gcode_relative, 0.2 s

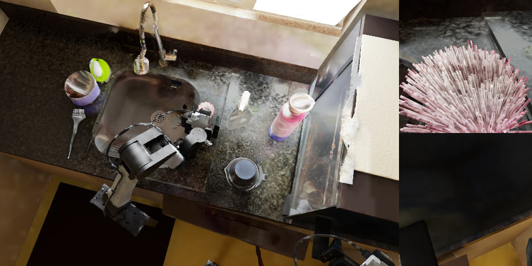R 272 -402 298, 82 0 -57, -3 -100 -4, 98. L 463 176 33, 92 26 -31, 27 -96 1, 98. Camera 79 -62 1118, 27 19 -94, 56 -83 0

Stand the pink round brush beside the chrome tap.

T2 G91 G1 X5.2 Y2.0 Z-1.2 A0.0 B0.0 C0.0 S98.2
